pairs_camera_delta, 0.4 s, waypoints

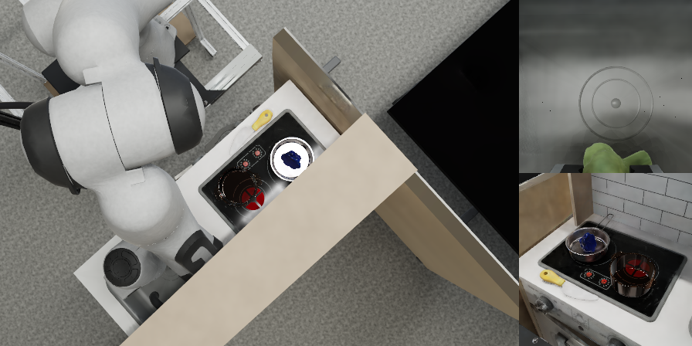R -229 189 1225, 4 8 100, -75 67 -2, 24. Camera 1217, -1 -4 -100

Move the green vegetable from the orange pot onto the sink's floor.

position x=+0 y=+8 z=+16 rotation rx=-0.5 ry=+0.5 rz=+0.1 grip=-5
